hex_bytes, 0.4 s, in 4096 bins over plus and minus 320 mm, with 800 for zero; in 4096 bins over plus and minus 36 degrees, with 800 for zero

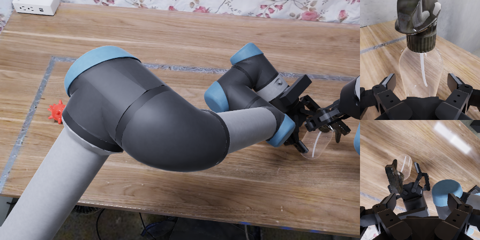R 310 636 413, -15 95 27, -89 -1 -45, 85. L 350 817 465, 65 47 -60, -67 0 -74, 85. Camera 877, 0 84 54, 100 0 0

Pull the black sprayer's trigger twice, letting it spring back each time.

80080080080080080000E8057FF7A080080080000A
